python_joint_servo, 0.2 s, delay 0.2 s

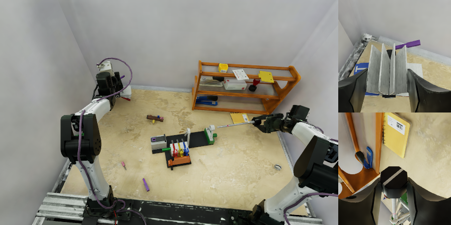R joints -20 107 73 -17 -26 60, 457 -388 109, 68 18 -71, -68 -18 -71, 38. L joints 7 112 82 17 -8 -6, 577 410 198, 93 27 -25, 30 -95 7, 59. Camera -83 53 819, 62 4 -79, 8 -100 2
right.servo_j([-0.354, 1.874, 1.270, -0.301, -0.449, 1.055])
right.gripper.move(0.038)
left.servo_j([0.123, 1.959, 1.423, 0.289, -0.133, -0.097])
left.gripper.move(0.059)

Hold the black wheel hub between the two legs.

right.gripper.move(0.023)
left.servo_j([0.108, 1.911, 1.408, 0.214, -0.056, -0.109])
left.gripper.move(0.045)
